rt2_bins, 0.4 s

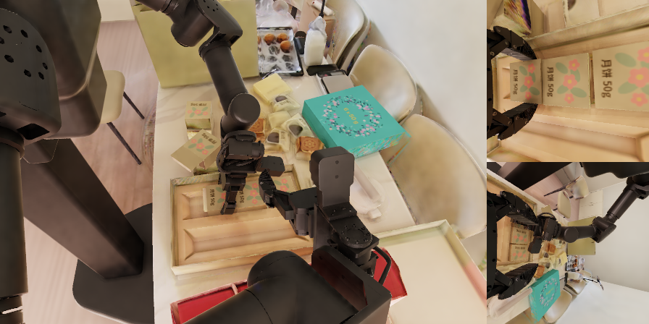R 382 -191 352, -6 90 -43, 100 7 0, 86. L 251 -57 41, -25 3 -97, -3 -100 -2, 86. Camera 243 -513 838, 9 59 -80, 99 -15 0

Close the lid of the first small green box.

0 128 128 128 128 128 128 47 128 128 126 128 129 129 59
